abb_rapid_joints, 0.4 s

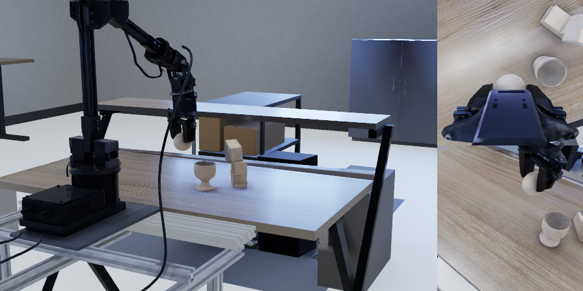R joints -6 -1 28 1 57 18, 283 -26 113, 10 -2 -100, -42 -91 -2, 40. Camera -936 -734 374, 87 44 -20, 45 -89 0
MoveAbsJ [-5.6,-0.8,28.2,1.2,56.7,18.1], vmax, fine, tool0;
g_MoveTo 40.3;

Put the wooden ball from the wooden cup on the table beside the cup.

MoveAbsJ [-0.4,5.2,32.2,0.0,47.2,22.6], vmax, fine, tool0;
g_MoveTo 29.0;
